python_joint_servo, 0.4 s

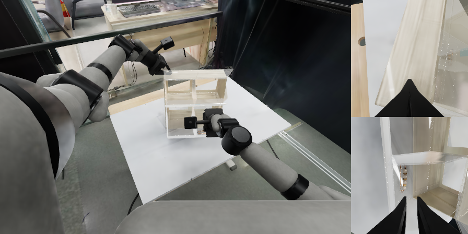R joints 0 32 -37 -126 -73 39 -63, 523 -68 129, 57 13 -81, 82 4 57, 12. L joints -51 13 -21 -49 -3 13 -70, 698 84 263, 22 -69 -69, -96 -27 -3, 0. Torso joints 615. Base. Camera 63 60 655, 69 0 -72, 0 -100 0
right.servo_j([0.000, 0.552, -0.654, -2.205, -1.278, 0.680, -1.096])
right.gripper.move(0.012)
left.servo_j([-0.890, 0.220, -0.375, -0.858, -0.044, 0.234, -1.228])
left.gripper.move(0.000)
torso.move(0.615)
base.move(0.000, 0.000, 0.000)

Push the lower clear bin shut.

right.servo_j([0.146, 0.579, -0.762, -2.197, -1.455, 0.766, -0.863])
right.gripper.move(0.000)
left.servo_j([-0.884, 0.222, -0.384, -0.853, -0.044, 0.250, -1.229])
